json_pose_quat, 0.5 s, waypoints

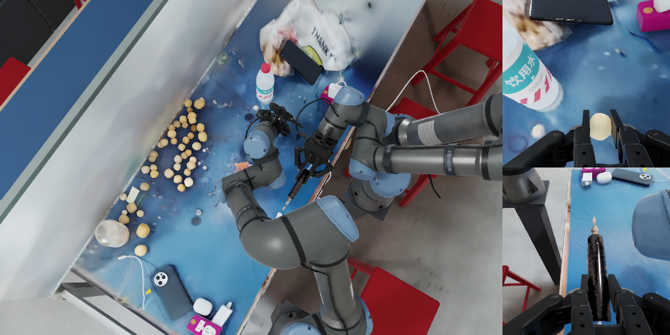R 231 -156 152, 2 76 -65, 100 -3 0, 24. L 421 -340 52, 9 -66 -74, -98 6 -17, 23. Camera 199 181 1413, 15 -22 -96, -86 -51 -2
{"right": {"position": [0.231, -0.156, 0.152], "rotation": [0.291, -0.652, -0.633, -0.299], "gripper": 0.024}, "left": {"position": [0.421, -0.340, 0.052], "rotation": [0.199, 0.617, -0.700, 0.298], "gripper": 0.023}}

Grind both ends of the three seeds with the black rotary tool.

{"right": {"rotation": [0.290, -0.653, -0.633, -0.297], "gripper": 0.000}, "left": {"position": [0.449, -0.288, 0.052], "rotation": [0.120, 0.614, -0.711, 0.322], "gripper": 0.000}}
